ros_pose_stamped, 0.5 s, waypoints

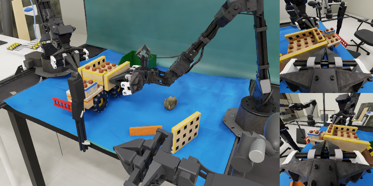R -138 22 137, -25 96 -14, 97 26 1, 0. L -136 190 137, -40 -85 -34, -90 43 0, 0. Camera -777 -448 546, 75 42 -51, 49 -87 0
right_pose: {position: {x: -0.1384, y: 0.0224, z: 0.1369}, orientation: {x: -0.459, y: -0.600, z: -0.403, w: 0.518}}
right_gripper: {position: 0.0000}
left_pose: {position: {x: -0.1360, y: 0.1896, z: 0.1374}, orientation: {x: 0.436, y: -0.694, z: 0.307, w: 0.484}}
left_gripper: {position: 0.0000}

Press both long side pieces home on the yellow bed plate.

right_pose: {position: {x: -0.1357, y: 0.0258, z: 0.1380}, orientation: {x: -0.460, y: -0.599, z: -0.403, w: 0.516}}
left_pose: {position: {x: -0.1346, y: 0.1851, z: 0.1404}, orientation: {x: 0.440, y: -0.692, z: 0.309, w: 0.481}}
